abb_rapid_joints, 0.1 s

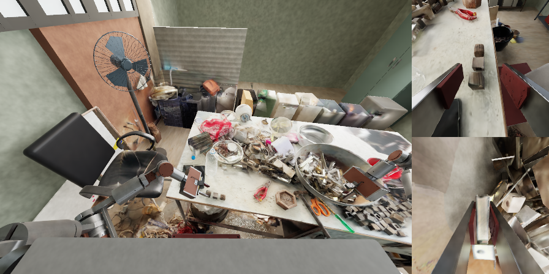R joints 141 -35 -111 -29 54 107 -123, 364 -773 103, -22 27 -94, 97 -6 -24, 13. L joints -107 -87 141 -84 -57 62 60, 400 -3 83, -13 -76 -64, -99 17 1, 50. Torso joints 224. Base. Camera 62 0 863, 71 0 -70, 1 -100 0
T_ROB_R: MoveAbsJ [141.0,-34.8,-110.5,-28.6,53.6,106.7,-122.7], vmax, fine, tool0;
T_ROB_R: g_MoveTo 13.2;
T_ROB_L: MoveAbsJ [-106.6,-86.8,141.3,-83.7,-56.6,61.5,59.5], vmax, fine, tool0;
T_ROB_L: g_MoveTo 49.9;
Set_torso [224.0];
Set_base [0.0,0.0,0.0];

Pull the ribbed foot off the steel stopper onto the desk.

T_ROB_R: MoveAbsJ [141.7,-35.8,-111.2,-25.3,53.1,104.4,-124.3], vmax, fine, tool0;
T_ROB_R: g_MoveTo 0.0;
T_ROB_L: MoveAbsJ [-105.5,-86.0,141.2,-90.8,-53.8,64.8,54.3], vmax, fine, tool0;
T_ROB_L: g_MoveTo 50.8;
